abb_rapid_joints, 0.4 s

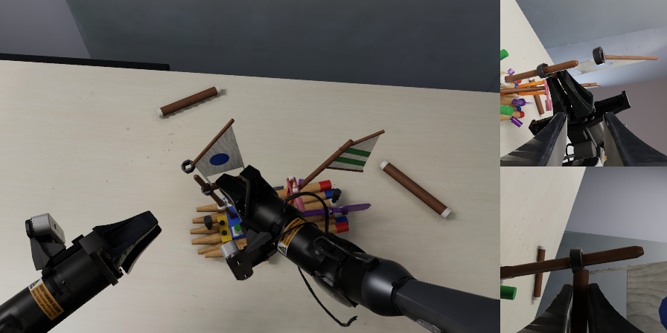R joints 51 95 -38 -12 -41 -81, 296 37 209, 58 79 -21, 11 17 98, 11. L joints -39 35 -12 22 -20 -102, 197 130 255, 75 -66 -4, -9 -16 98, 26. Camera -8 -31 734, 55 6 -83, 10 -99 0
T_ROB_R: MoveAbsJ [51.3,95.2,-37.6,-12.3,-40.6,-81.3], vmax, fine, tool0;
T_ROB_R: g_MoveTo 10.5;
T_ROB_L: MoveAbsJ [-39.2,34.9,-12.3,21.6,-20.1,-102.5], vmax, fine, tool0;
T_ROB_L: g_MoveTo 25.7;

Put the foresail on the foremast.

T_ROB_R: MoveAbsJ [50.5,97.6,-35.9,-11.5,-44.8,-82.9], vmax, fine, tool0;
T_ROB_R: g_MoveTo 0.0;
T_ROB_L: g_MoveTo 26.6;
